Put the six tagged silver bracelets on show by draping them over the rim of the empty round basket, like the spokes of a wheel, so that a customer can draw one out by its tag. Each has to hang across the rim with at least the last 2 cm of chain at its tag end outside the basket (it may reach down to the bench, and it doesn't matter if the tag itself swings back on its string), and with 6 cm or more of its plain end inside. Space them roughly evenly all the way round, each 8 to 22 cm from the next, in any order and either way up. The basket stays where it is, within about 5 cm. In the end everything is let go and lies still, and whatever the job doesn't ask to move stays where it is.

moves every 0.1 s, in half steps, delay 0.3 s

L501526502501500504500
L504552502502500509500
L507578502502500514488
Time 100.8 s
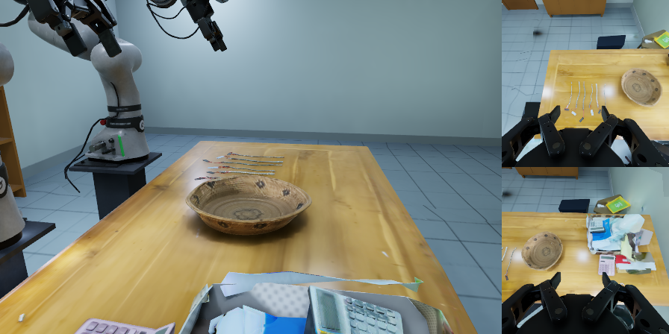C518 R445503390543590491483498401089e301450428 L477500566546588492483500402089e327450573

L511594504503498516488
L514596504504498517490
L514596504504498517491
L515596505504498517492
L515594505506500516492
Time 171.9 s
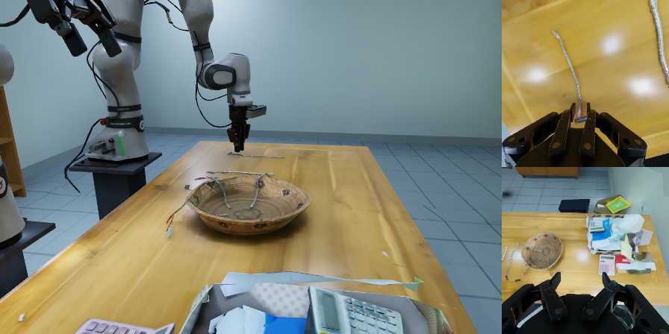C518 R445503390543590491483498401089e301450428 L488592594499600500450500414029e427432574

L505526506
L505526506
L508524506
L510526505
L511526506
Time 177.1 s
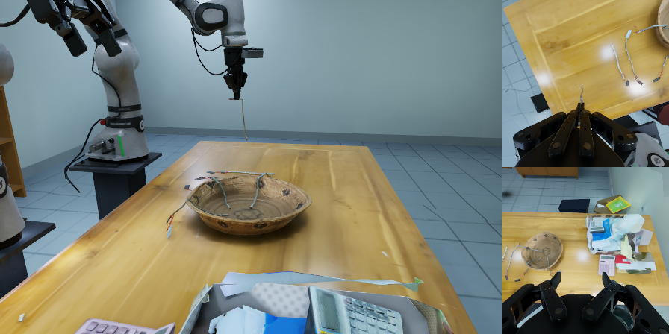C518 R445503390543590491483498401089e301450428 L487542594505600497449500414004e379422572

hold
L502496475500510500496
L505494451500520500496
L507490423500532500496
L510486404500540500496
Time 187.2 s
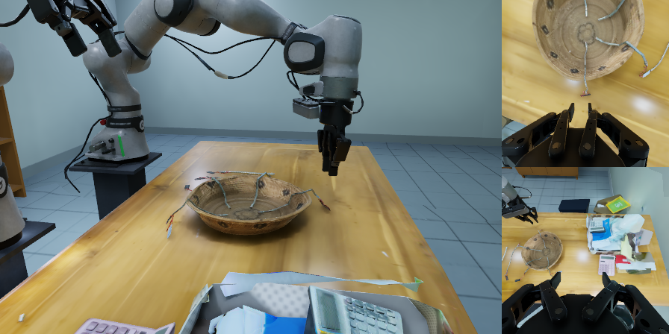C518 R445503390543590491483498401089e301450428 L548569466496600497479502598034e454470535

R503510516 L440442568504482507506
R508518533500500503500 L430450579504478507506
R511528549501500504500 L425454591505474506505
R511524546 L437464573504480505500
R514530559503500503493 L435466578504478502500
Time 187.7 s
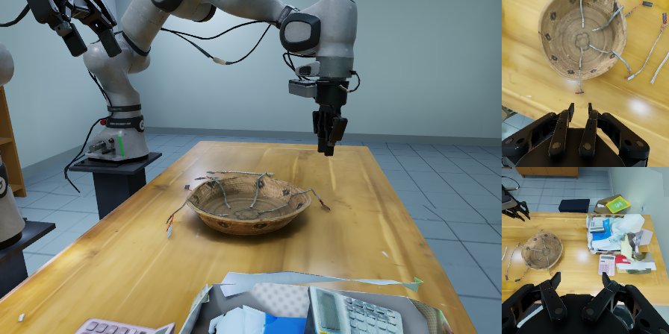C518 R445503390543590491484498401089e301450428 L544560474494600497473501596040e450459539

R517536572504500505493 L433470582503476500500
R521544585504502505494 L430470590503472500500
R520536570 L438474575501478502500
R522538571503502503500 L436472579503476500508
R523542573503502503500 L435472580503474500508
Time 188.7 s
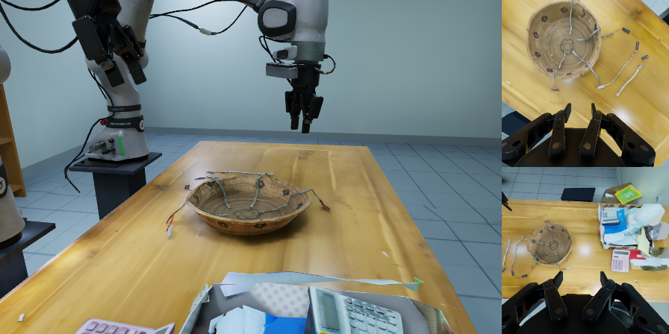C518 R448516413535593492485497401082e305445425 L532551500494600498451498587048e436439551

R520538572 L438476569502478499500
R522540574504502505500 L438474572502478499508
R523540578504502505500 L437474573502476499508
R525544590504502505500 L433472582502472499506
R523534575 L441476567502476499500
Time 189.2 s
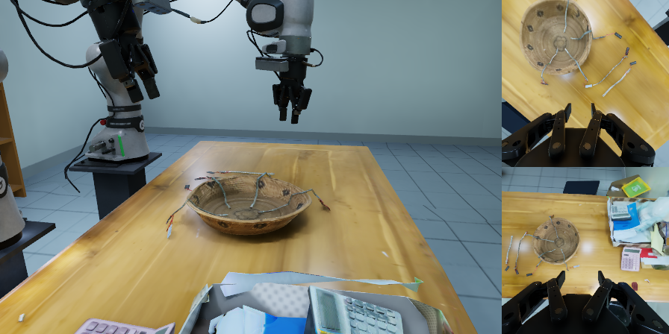C518 R450523425532595492485497401074e312439424 L525547513495600499441498581050e427432557

R524534577504500505492 L438474569502476499500
R525536581505500506492 L438474572502476499500
R527542593507502508493 L435474580502472499500
R523534578505502506500 L443478565500478497500
R525538581505502506500 L441478567500476497508
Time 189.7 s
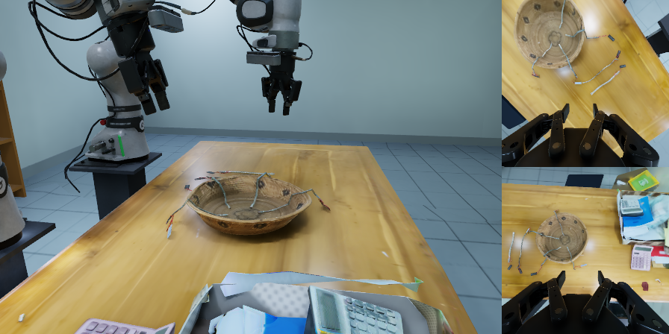C518 R453530437529596493486497401066e321433424 L519544526495600499432497573056e418428561

R526540586505502506500 L438476569500474497508
R527544596505502506500 L435476578502472499505
R522536581505502506500 L443478563502478499500
R522538584505502506492 L441478564502478499500
R522540587507502508492 L437476568502476499500
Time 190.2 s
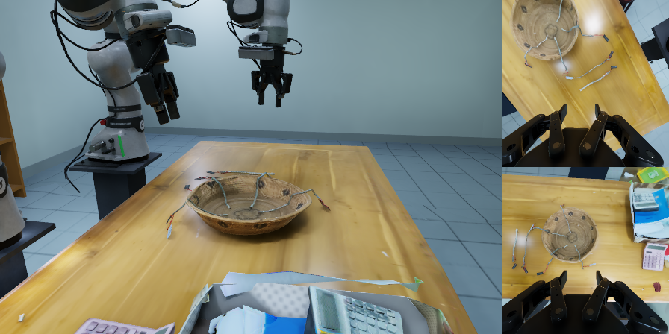C518 R455537450525597493486497401066e333428426 L513540539496600499423497564064e408424564

R524544595507502508493 L432476577500472500500
R521536577505502506500 L440480562500476500500
R524540577504502505500 L437478565500476500508
R530542577502502506500 L433476566501476502508
R531546584502502506500 L429476574501474502506
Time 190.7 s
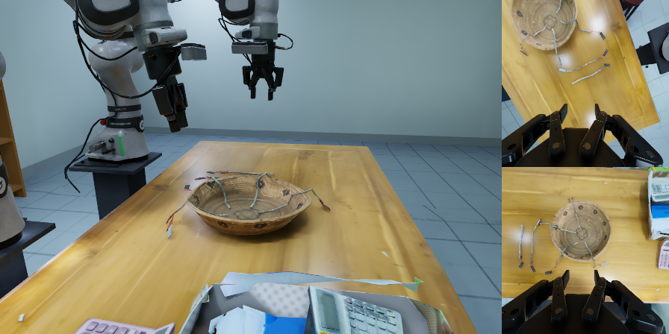C518 R457544464520598495486498401058e346424428 L507536552498600499416499554063e399423567

R527538571 L436480561503478503500
R529540576502502506492 L434478565503478503500
R528542579502502506492 L431476567504476502500
R530546590502500506494 L428474578505474503500
R524538577504500505500 L434480565505478503500
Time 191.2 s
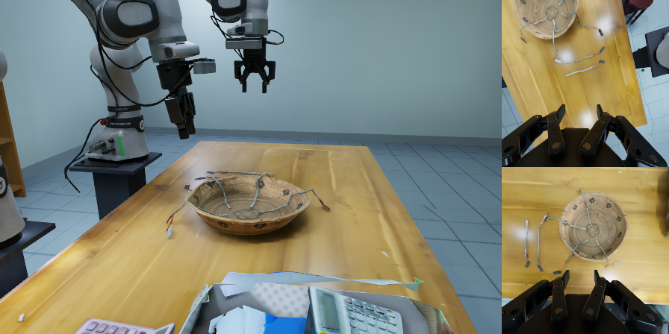C518 R459551476516599496486498401056e361423430 L501533564499600497410500543072e390422570

R524540580505502506496 L433478569505478503508
R527542583505502506500 L431478570505476503508
R526546591505502506500 L427476581507474505505
R521540577505502506500 L436482563505480503500
R518546579504502507500 L436480566505478503500
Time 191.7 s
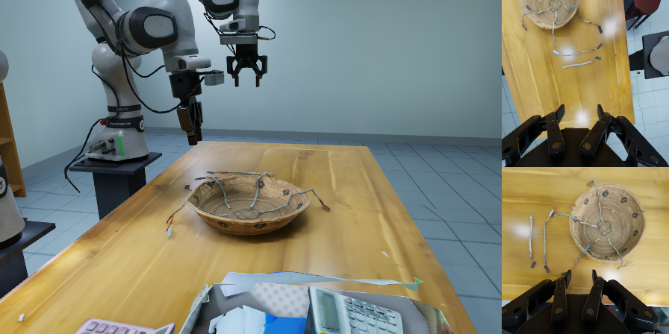C518 R462558488512599496487497401045e378425431 L495529576501600497405501532080e381422571

R518548582504502507500 L433480569504478505500
R519554589502502509500 L428478578505474506500
R516544571501502507500 L437482562505478506500
R516552568499502508493 L437482562504478505508
R519558565498502507493 L436482563504478505508
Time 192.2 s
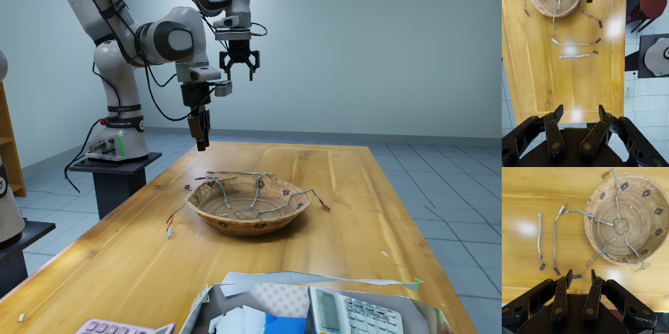C518 R465565501509600499488500401045e394430432 L488526590501600497402502520079e374423571

R520564572498502507494 L431480573504476505506
R516554558497502505500 L438484556504480505500
R516560558497502505500 L443484547504480505500
R517560554498502504500 L448488537505484506500
R518560551 L451490535505484506500
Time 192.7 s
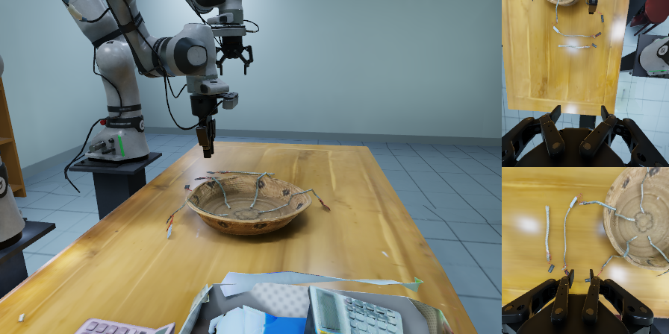C518 R467575513504600501488501401038e407438436 L482522603502600497400503508087e369424570

R516558547497502503500 L454490532505486506500
R513544536 L459492523504488507500
R512538529496502501495 L464496513504492507500
R511530525496502501495 L467496505504494507500
R511526519 L472498501504494507500
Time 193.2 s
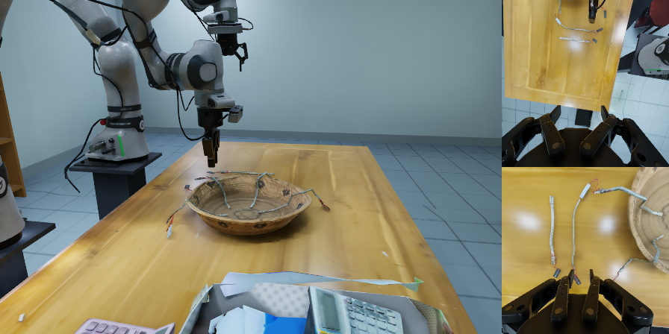C518 R469584522501600502488502401038e415446441 L478520610503600498400503501087e366425569

R509524516 L472498501504494507500
R507522515 L472498501504494507500
R506522513 L472498501504496507500
R505522512 L477496498504496505500
R505520512 L485498497
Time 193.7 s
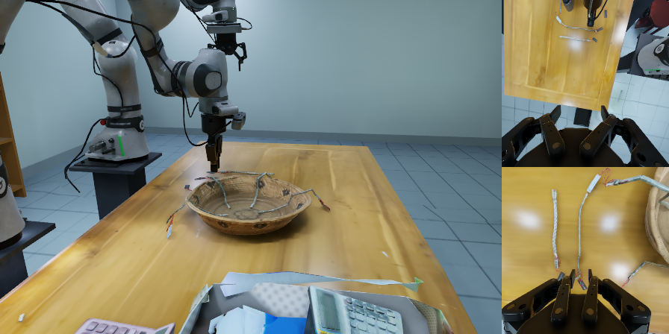C518 R470589525499600502488502401033e419451444 L477520610502600498400502499087e366425569

R507516508 L490500498
R504510505 L495502497
R504506502
R504504499
R504504499
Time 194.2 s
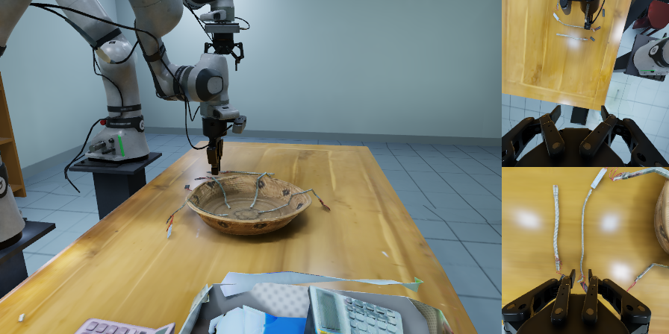C518 R470591527499600502488502401033e420453446 L474520610500600500400500497087e364426569

R502504499
hold
hold
hold
hold
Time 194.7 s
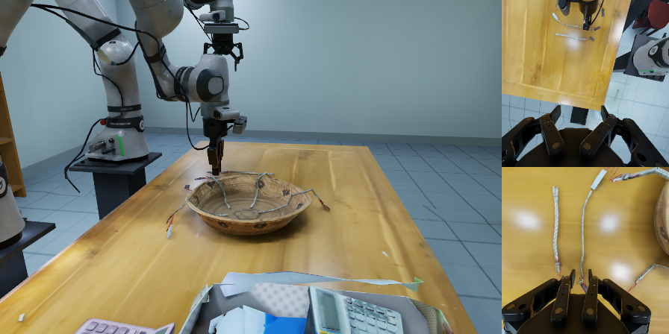C518 R471592527500600500488500401033e421454446 L474520610500600500400500498087e364426568

hold
hold
hold
hold
hold
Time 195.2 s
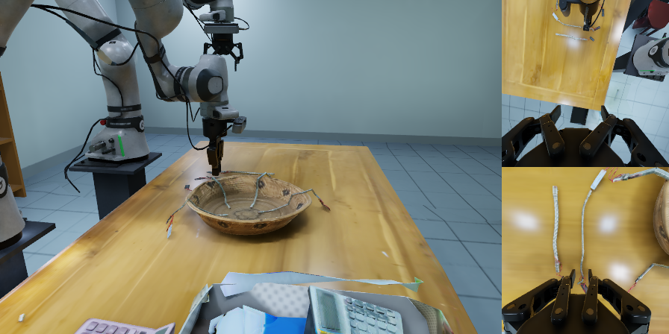C518 R471592527501600499487500401033e420454447 L474520610500600500400500498087e364426568

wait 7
L504500502
L504500502
hold
hold
hold
hold
R498504501501494502495
R498508501501490502495
R498514504501484502500
R497516505503482503500
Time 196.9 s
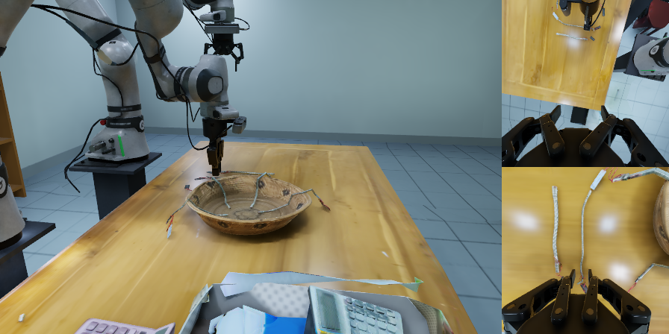C518 R471592527501600499487499401032e420454447 L474520610500600500400500497087e364426568

R498516507503486503500
R502514509501490502500
R505512509503494500500
R505512509
R504512507
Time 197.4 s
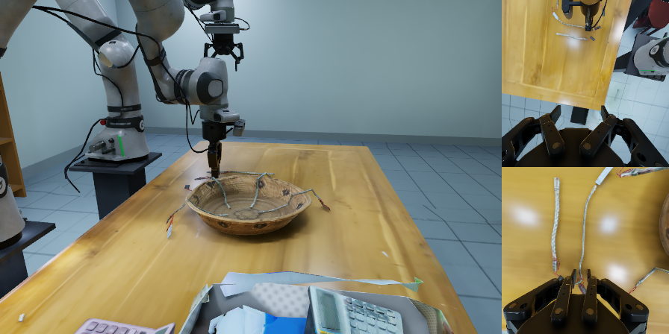C518 R470595527499600499494499400027e421455447 L474520610500600500400500497087e364426569

R504512507
R505512509
R505514509
R505516509
R505520509
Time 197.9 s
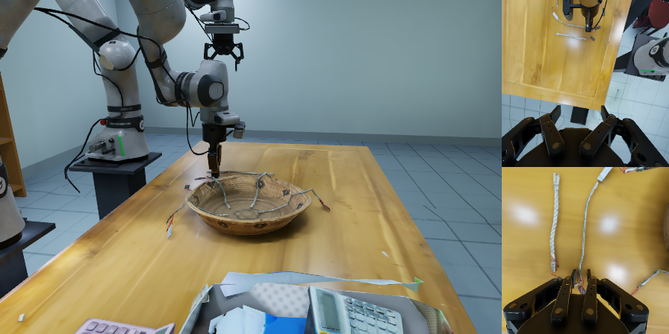C518 R470596527499600499495499400027e422456447 L474520610500600500400500497087e364426569

R505522509
R500500500500500500500
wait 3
R500500500500500500472
R500500500500500500472
R500500500500500500475
R499500498500500500484
R499500498500500500493
hold
hold
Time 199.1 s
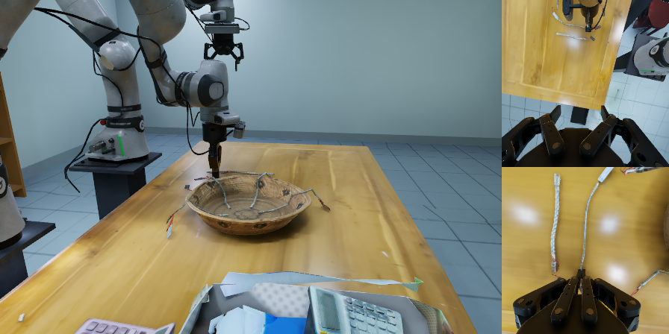C518 R470596527499600499495499400004e422456447 L474520610500600500400500497087e364426569

hold
hold
hold
hold
hold
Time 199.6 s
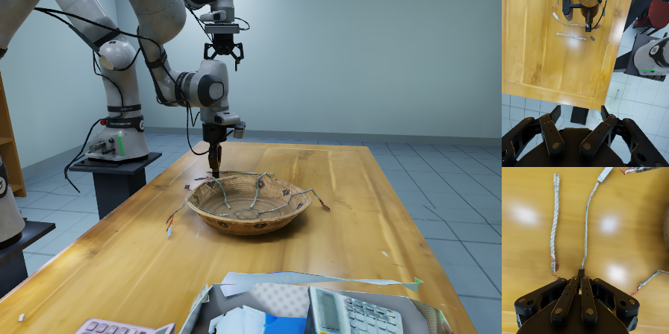C518 R470596527499600499495499400003e422456447 L474520610500600500400500497087e364426569

R500472500
R500444500500500497497
R502398499499500493497
R499358496499500490497
R492330491496498490497
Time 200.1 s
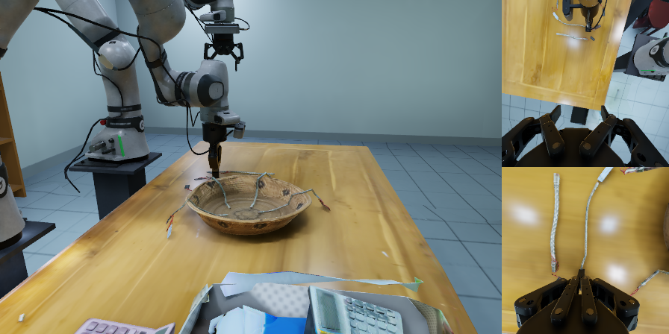C518 R470595527499600499495499400003e420454447 L474520610500600500400500497087e364426569

R487318485496498493497
R487320479496500495497
R488326476
R489332475
R490336477
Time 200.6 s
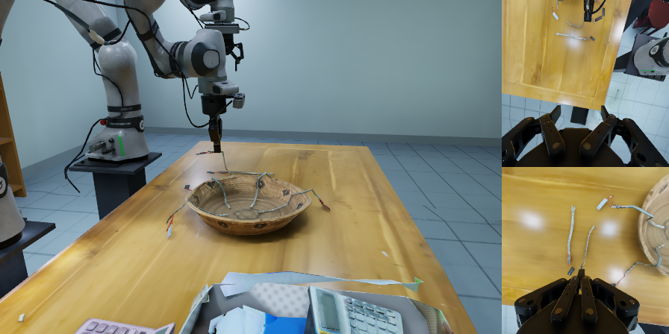C518 R471568530505600501495501400003e410443444 L474520610500600500400500498087e364426569

R491384481
R495430485
R496472490
R498494491
R499500493
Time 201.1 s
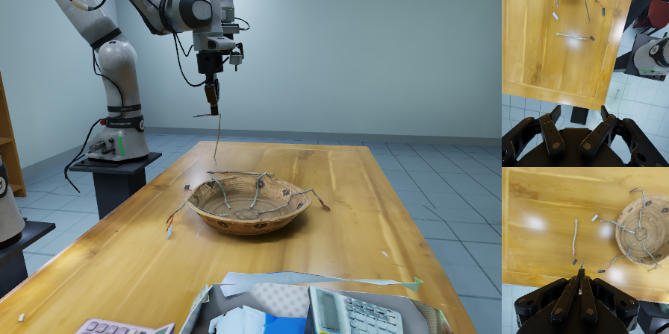C518 R470542528507600500494500400003e398433439 L474520610500600500400500498087e364426569

R500498497
R500498500
hold
R503498503
R504498505
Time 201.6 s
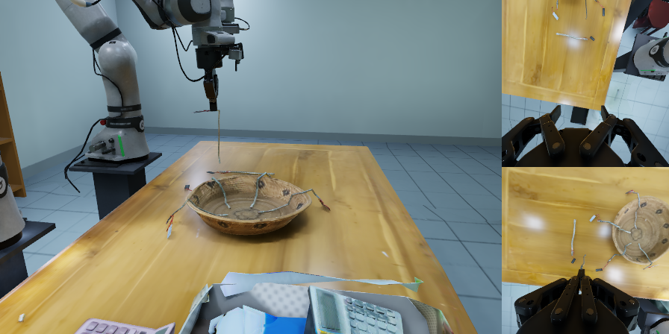C518 R470541526505600499494499400003e396432439 L474520610500600500400500498087e364426569

R505498503
R504500502
hold
hold
hold
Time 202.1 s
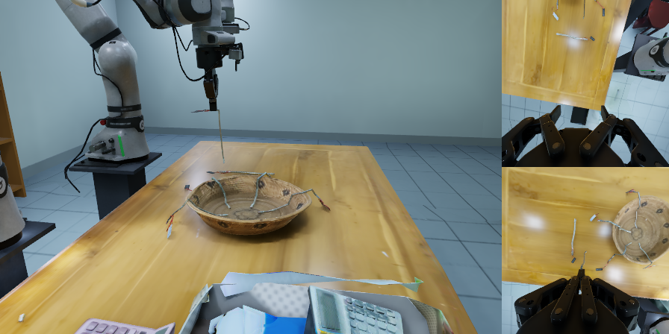C518 R470541527505600499494499400003e397432438 L474520610500600500400500498087e364426569

hold
R511490472499488498497
R518482445499478498497
R526472420499472498497
R523464404500470497497
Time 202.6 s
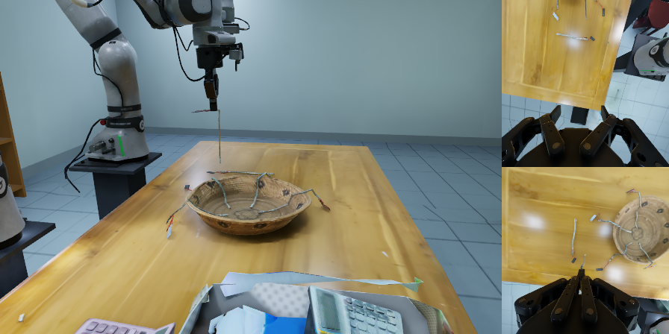C518 R470541527505600499496499400003e397432438 L474520610500600500400500498087e364426569

R515462398500470497497
R502470419500476497497
R499472419500476497497
R499474416500474497497
R504474407500470497497
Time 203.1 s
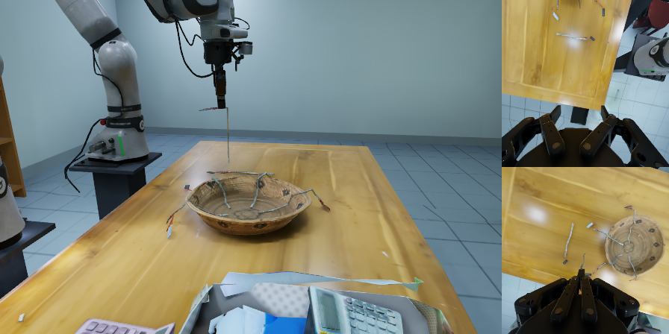C518 R478536513505600500515499401003e393430434 L474520610500600500400500498087e364426569

R503478421500478497497
R505482417500476497497
R506484413500474497497
R511484403503470497497
R507486420503478497497
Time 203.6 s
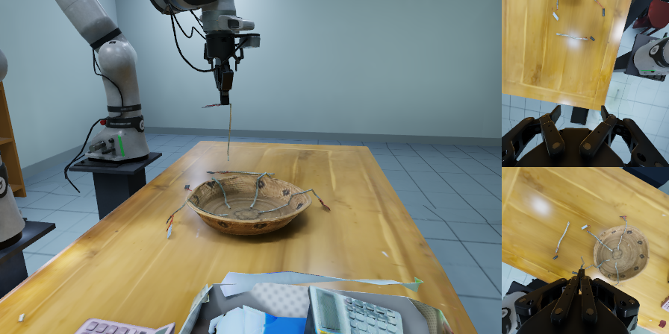C518 R481532500505600500532499405003e387427431 L474520610500600500400500498087e364426569

R509490418502478496497
R509496416502474496497
R512500407502470496497
R516510402502466496497
R518518402502464496497
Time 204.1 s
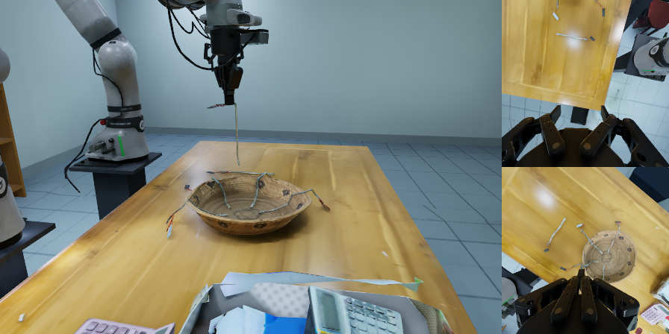C518 R485531486504600501548499412003e384425428 L474520610500600500400500498087e364426569

R518522413503466495497
R519534421505466493497
R518544426505464493497
R516546433506466495497
R516556436506468495497
